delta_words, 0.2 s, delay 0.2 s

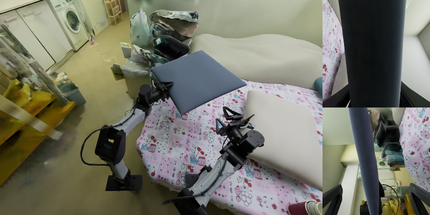R 302 517 362, -21 0 98, -1 100 0, 98. L 65 505 560, 83 -10 55, -9 -99 -4, 46. Camera 852, 0 78 62, 100 0 0

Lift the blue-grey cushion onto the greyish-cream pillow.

R right 0 tipaway 0 L down 18 away 7 tipnear 2 ccw 1 tipleft 1 close 46
